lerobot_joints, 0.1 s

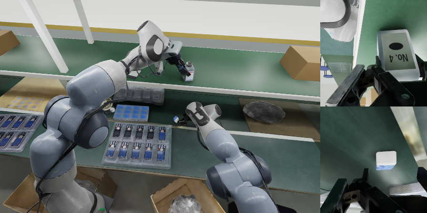R joints 41 61 -20 -67 73 138 -90, 724 70 60, 19 61 -77, -95 30 1, 78. L joints -16 20 2 -73 -38 120 60, 722 89 497, 31 -61 -73, 89 46 0, 52. Camera 3 9 987, 63 21 -75, 33 -94 2
{"right_j1.pos": 40.7, "right_j2.pos": 61.0, "right_j3.pos": -20.1, "right_j4.pos": -66.9, "right_j5.pos": 73.1, "right_j6.pos": 137.6, "right_j7.pos": -89.8, "right_grip.pos": 88, "left_j1.pos": -15.6, "left_j2.pos": 20.3, "left_j3.pos": 1.6, "left_j4.pos": -73.4, "left_j5.pos": -37.5, "left_j6.pos": 120.0, "left_j7.pos": 60.2, "left_grip.pos": 59}

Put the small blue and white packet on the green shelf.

{"right_j1.pos": 40.6, "right_j2.pos": 61.7, "right_j3.pos": -20.1, "right_j4.pos": -66.0, "right_j5.pos": 73.1, "right_j6.pos": 137.9, "right_j7.pos": -89.8, "right_grip.pos": 88, "left_j1.pos": -15.6, "left_j2.pos": 20.3, "left_j3.pos": 1.6, "left_j4.pos": -73.4, "left_j5.pos": -37.5, "left_j6.pos": 120.0, "left_j7.pos": 60.2, "left_grip.pos": 22}
